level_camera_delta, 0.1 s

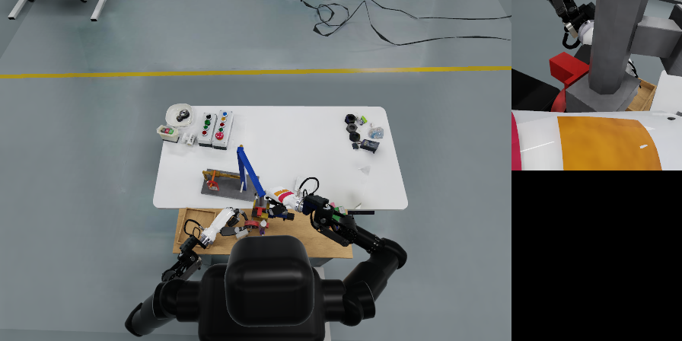R 15 1016 340, -82 43 -37, -45 -10 89, 20, tips -70 114 181, -80 164 200, -69 120 144, -87 119 134, -108 124 126. L -40 1058 290, 98 4 -17, 17 -3 99, 17, tips -1 144 169, 5 187 182, 17 144 132, 32 153 122, 53 161 116. Camera 1237, 0 90 44, 100 1 0

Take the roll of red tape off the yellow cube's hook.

R500500500500500500483t500500500i500500500 L499496492500500500485i500500500
